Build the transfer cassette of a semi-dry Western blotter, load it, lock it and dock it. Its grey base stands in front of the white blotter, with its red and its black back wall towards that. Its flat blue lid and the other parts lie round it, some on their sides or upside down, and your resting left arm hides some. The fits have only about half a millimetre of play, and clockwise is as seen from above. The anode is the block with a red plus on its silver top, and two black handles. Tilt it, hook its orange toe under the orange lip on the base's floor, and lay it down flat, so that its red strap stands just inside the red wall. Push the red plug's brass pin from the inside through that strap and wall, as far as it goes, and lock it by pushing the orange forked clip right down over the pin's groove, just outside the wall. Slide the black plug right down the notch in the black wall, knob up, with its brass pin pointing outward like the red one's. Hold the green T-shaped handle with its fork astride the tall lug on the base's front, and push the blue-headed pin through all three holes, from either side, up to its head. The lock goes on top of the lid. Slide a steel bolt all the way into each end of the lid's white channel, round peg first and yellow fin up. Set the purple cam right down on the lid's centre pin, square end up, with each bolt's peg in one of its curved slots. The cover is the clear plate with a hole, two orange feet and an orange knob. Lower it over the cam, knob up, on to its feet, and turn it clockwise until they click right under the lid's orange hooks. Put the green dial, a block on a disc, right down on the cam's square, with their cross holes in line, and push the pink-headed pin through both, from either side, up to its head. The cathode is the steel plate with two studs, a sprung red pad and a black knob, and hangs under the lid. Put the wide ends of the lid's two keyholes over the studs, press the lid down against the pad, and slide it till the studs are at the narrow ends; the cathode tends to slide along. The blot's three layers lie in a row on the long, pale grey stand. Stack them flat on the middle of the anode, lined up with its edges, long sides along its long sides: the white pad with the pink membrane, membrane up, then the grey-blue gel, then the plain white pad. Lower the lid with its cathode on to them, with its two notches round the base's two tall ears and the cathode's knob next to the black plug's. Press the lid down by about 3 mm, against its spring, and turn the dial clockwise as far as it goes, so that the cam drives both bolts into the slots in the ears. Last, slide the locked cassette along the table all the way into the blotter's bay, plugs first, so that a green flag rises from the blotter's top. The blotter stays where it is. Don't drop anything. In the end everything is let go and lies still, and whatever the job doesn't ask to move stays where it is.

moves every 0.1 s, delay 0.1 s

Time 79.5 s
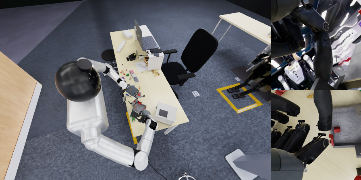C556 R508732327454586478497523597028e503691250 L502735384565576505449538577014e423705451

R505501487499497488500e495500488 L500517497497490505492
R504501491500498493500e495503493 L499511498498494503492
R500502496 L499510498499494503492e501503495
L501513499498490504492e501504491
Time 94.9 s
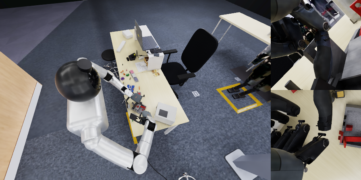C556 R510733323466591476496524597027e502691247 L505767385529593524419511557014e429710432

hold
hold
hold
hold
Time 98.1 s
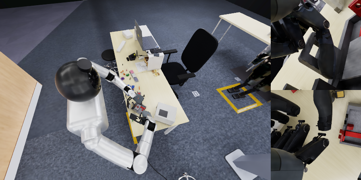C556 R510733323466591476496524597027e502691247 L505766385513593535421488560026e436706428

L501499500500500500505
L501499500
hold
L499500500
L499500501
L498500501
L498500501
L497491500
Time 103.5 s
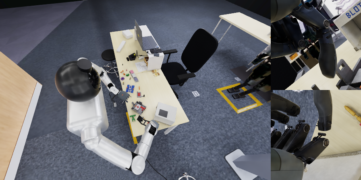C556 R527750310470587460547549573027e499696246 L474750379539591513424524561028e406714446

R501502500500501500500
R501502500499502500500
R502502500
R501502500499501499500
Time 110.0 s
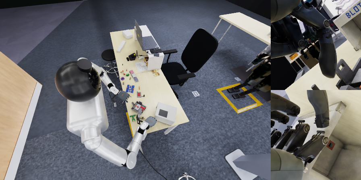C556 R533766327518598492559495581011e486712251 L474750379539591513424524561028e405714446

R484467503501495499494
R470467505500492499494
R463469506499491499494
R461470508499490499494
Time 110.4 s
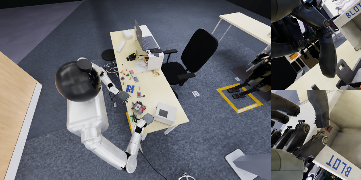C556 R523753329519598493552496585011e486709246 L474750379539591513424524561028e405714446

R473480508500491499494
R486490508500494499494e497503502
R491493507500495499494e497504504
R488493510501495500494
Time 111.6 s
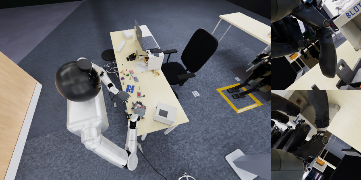C556 R506743340522598496528497596011e488709249 L474750379539591513424524561028e405714446

R496497513500494499494
R495496512500495499494
R494496513500494499494e501503512
R494497514500493500494e500504513
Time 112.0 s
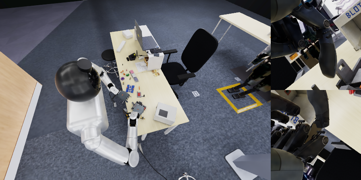C556 R503742344523597498519498598011e490709253 L474750379539591513424524561028e405714446

R494497515501493500494
R494496515500493499494
R495496513500495499494
R499499513501495499494
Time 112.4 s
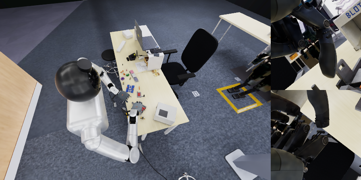C556 R500742350523597500509498600011e491710258 L474750379539591513424524561028e405714446

R501503513500494499494
R503503514500494499494
R503503516500494499494e499504515
R504503515500495499494e497505516
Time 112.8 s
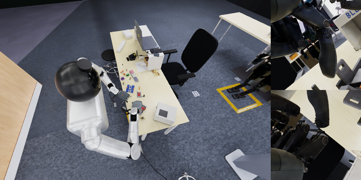C556 R501743354524597501501499600011e493709263 L474750379539591513424524561028e405714446

R500504515501495501494
R503505514501496500494
R507506512500496499494
R507506511500496499494
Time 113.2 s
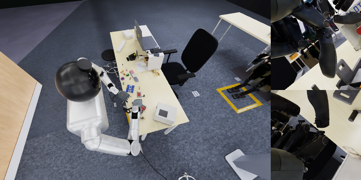C556 R502746360523597503494499600011e492710268 L474750379539591513424524561028e405714446

R508506511500497499494e498502513
R507506512500497499494e496504514
R505507512501497500494
R505506512501496500494
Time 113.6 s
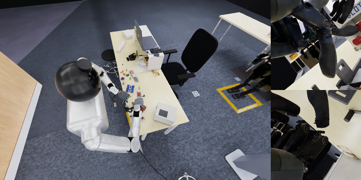C556 R505749364524597503489499599011e492710273 L474750379539591513424524561028e405714446

R504503508
R504503507
R505507506500498500494
R504507506
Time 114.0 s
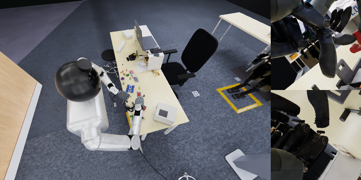C556 R507752366523597504486499599011e493710277 L474750379539591513424524561028e405714446

R504505506500498499494
R503505506
R504504505
R503504505500498500494
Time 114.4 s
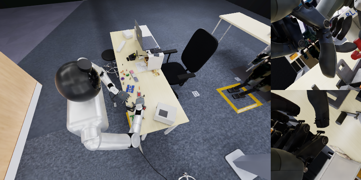C556 R508755368524597504484500599011e493709280 L474750379539591513424524561028e405714446

R503504504
R503502504e497502505
R502502503
R499504502
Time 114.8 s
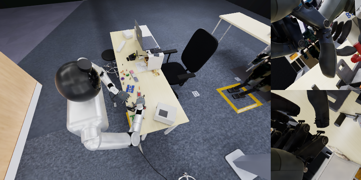C556 R510757369524597504483500598011e492709282 L474750379539591513424524561028e405714446

R499504501
R500504500
R500504500
R500504500
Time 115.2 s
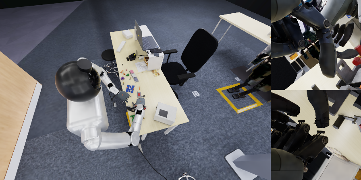C556 R510759369523597504483500599011e492710282 L474750379539591513424524561028e405714446

R499504501
R499504501
R500504501
R500504501
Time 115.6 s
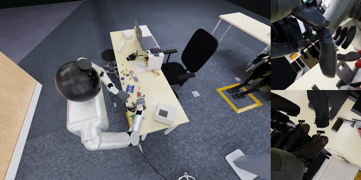C556 R510760369523597504483500599011e491710283 L474750379539591513424524561028e405714446

R500504501
R499502501
hold
hold
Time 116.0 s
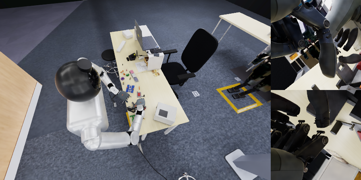C556 R511762369523597504483500599011e491710283 L474750379539591513424524561029e405714446

hold
R500499500502499499494
R500499500504499499494
R501500498
R501500498
R502499500
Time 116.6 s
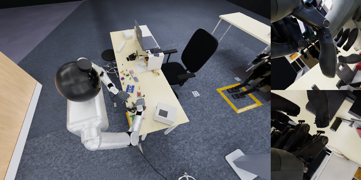C556 R510762369524597507482497598011e491711282 L474750379539591513424524561029e405714446

hold
hold
hold
hold
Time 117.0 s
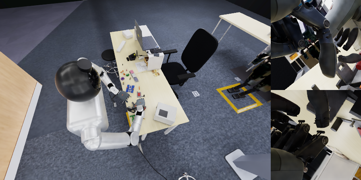C556 R510762369524597508482497598011e491711282 L474750379539591513424524561029e405714446

hold
R502500499
R503501498
R504501497
R505500497
R504500497
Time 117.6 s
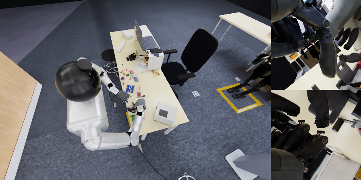C556 R511762369524597508482497598011e491711282 L474750379539591513424524561029e405714446

R504500497
R504500497
R505500497
R504500497
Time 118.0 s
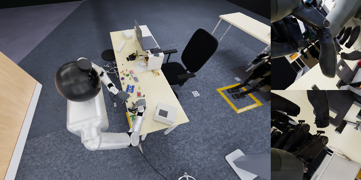C556 R513762368524597508482497598011e491710282 L474750379539591513424524561029e405714446

R504500497
R504500497
R505500497
R505500497
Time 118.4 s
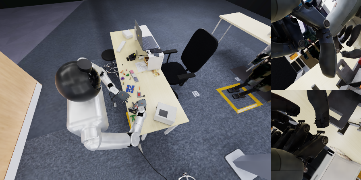C556 R514762367524597508481497598011e492710281 L474750379539591513424524561029e405714446

R503500498
hold
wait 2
R502500498
R504500497500502500494
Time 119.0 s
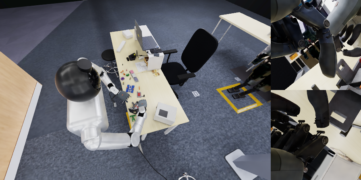C556 R515762366524597508482497598011e492710281 L474750379539591513424524561029e405714446

R504500497
R503500498
R503500498
R503500497
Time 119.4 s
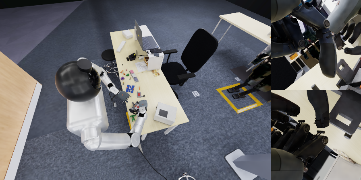C556 R516762365524597507483497599011e492710280 L474750379539591513424524561029e405714446

R504500497
R504500497
R503500498
R502500499
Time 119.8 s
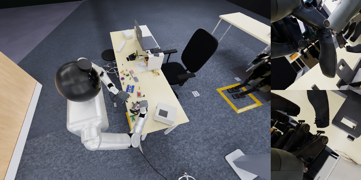C556 R518762364524597507483497599011e493709280 L474750379539591513424524561029e405714446

R503500498
R504500498
R504500497
R503500497
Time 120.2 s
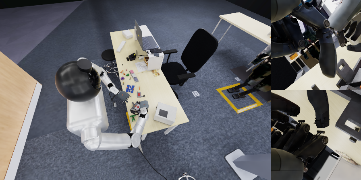C556 R519762363524597507483497599011e493709280 L474750379539591513424524561029e405714446

R502500498
R502500499
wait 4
R501500500500501500537
R501500500500500500537
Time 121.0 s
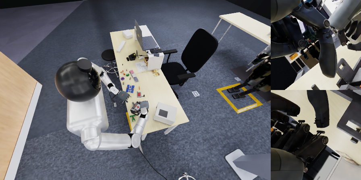C556 R520762363524597508483497599011e493709279 L474750379539591513424524561029e405714446

R500500500500500500520
R499500500500500500505
hold
hold
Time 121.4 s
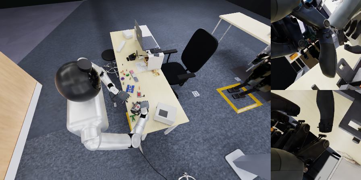C556 R520761363525597507484496599034e493709279 L474750379539591513424524561029e405714446

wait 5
R499488500
R499476499
R501470490498506504500
R502470481495511508500
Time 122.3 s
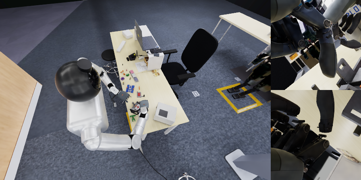C556 R519756362522597506485498599034e494708276 L474750379539591513424524561029e405714446

R500476477494512509500
R499482476493513510500
R498491479494511509500e503496485
R499496484496508507500e502497489
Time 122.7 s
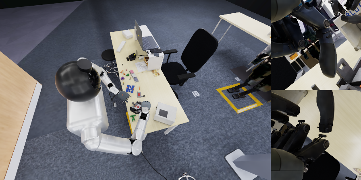C556 R518747353508599494503506600034e495707269 L474750379539591513424524561029e405714446

R501497485495507505500
R500497490497506504500
R498499490497506505500
R499499487497507506500
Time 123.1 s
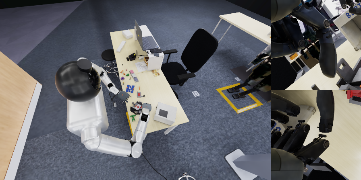C556 R517746348499599487512513598034e495707266 L474750379539591513424524561029e405714446

R499499486496508507500
R499500490497506505500
R498500491498505504500
R498499487496507506500
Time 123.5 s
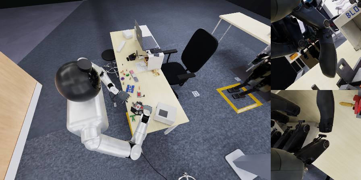C556 R517745343489598483521519596034e494708264 L474750379539591513424524561029e405714446

R498499485496508507500
R498500491497506505500
R498501490497506505500
R498499489497507506500
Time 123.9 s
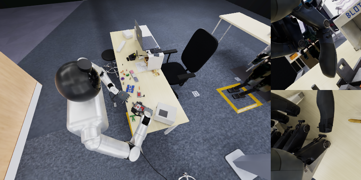C556 R516745337479595478528527592034e492710262 L474750379539591513424524561029e405714446

R497500488496507506500
R497501492497505505500e501499495
R497502494498504504500e503496493
R502503490497505503500
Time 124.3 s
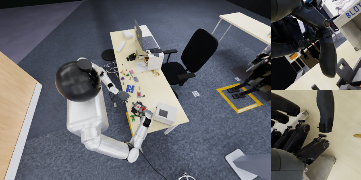C556 R514746333469592476533534588034e490711261 L474750379539591513424524561029e405714446

R502504490498506504500
R500505492498505504500
R499505493498504503500e503496493
R499503494498504503500e505494492
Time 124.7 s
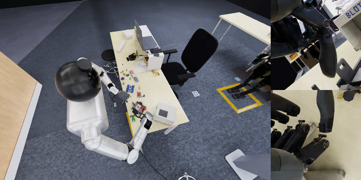C556 R514747330463589475537539584034e490711260 L474750379539591513424524561029e405714446

R503501494498503501500
R502501496499502501500
R501502496499502502500
R501503495499503502500e504495494
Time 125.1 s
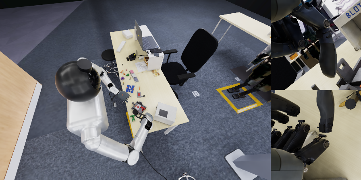C556 R514748328460588474539542582034e491710258 L474750379539591513424524561029e405714446

R500503496499503502500e505493493
R503502495
R503502496499502501500
R501502497
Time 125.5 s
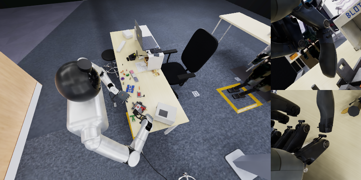C556 R514750326456586474541544580035e492709256 L474750379539591513424524561029e405714446

R501502497499502501500
R501502496499503502500
R500503496499503502500e504494495
R500503496e505493494
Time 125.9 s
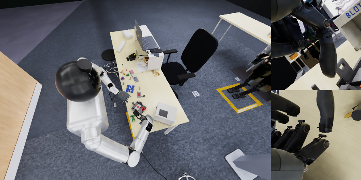C556 R513751325453585474542546578035e491709255 L474750379539591513424524561029e405714446

R504501495499502500500
R503501497499503501500
R501501498
hold
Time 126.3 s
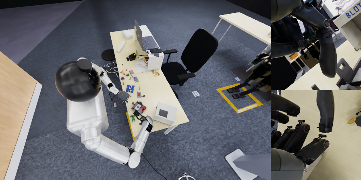C556 R514752323452584474543548576035e492707254 L474750379539591513424524561029e405714446

hold
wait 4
R503490507504497495500
R505481515508493489500
R506487516508493487500
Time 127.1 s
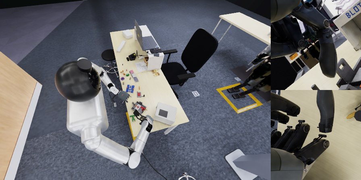C556 R514749325456587477543543579035e492707253 L474750379539591513424524561029e405714446

R505498513507494489500
R503502510506495492500
R504503510506495491500
R504505511506494490500
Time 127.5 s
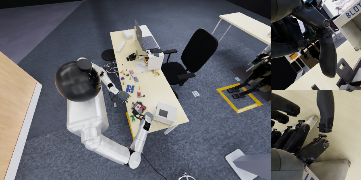C556 R516748331472595484542527587035e493707253 L474750379539591513424524561029e405714446

R503505511505495492500
R504507509505496493500
R503509510505495493500
R502511509505495493500
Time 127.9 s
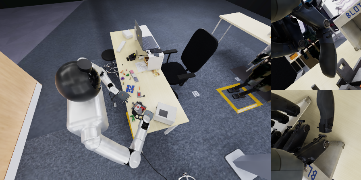C556 R518750335485598491538514591035e493707253 L474750379539591513424524561029e405714446

R501510509504496494500
R500511506502497496500
R499511506502498497500
R499511505502498497500
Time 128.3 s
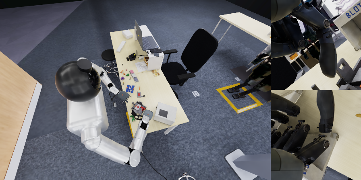C556 R520754338494600496535506594035e492708254 L474750379539591513424524561029e405714446

R499511504502498498500
R499510503501498498500
R499509503
R499507504501499499500
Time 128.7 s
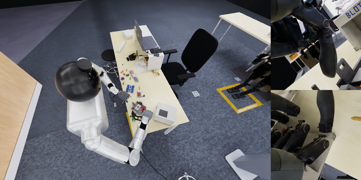C556 R520758339497600498533503594035e491709255 L474750379539591513424524561029e405714446

R499506504502499498500
R498507503
R498506502
R498504502
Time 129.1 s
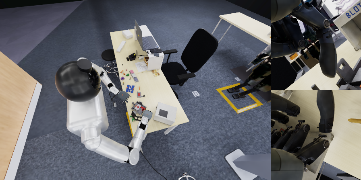C556 R520761340499600500533501594035e490710256 L474750379539591513424524561029e405714446

R498504501
R498505501
R499506501
R499506501500498500500
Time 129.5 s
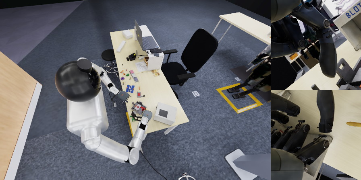C556 R520762340499600500533501594035e490710257 L474750379539591513424524561029e405714446

R498505501
R499504502
R499505502
R498505501
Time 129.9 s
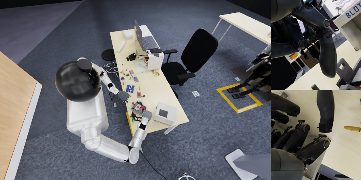C556 R520764340499600500532501595035e490711257 L474750379539591513424524561029e405714446

R498505501
R498505501
R498503501
R498501501
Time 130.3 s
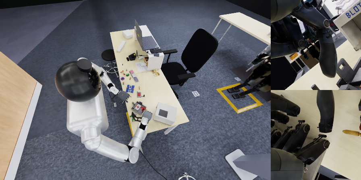C556 R520765340499600500532501595035e490711258 L474750379539591513424524561029e405714446

R499501501
R499501501
hold
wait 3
R500500500500500499461
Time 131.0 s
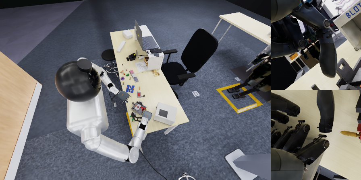C556 R520766340499600500531501595035e490711258 L474750379539591513424524561030e405714446

R500500500500500499461
R500500500500500500492
R500500500500501500493
R500500500500501500493
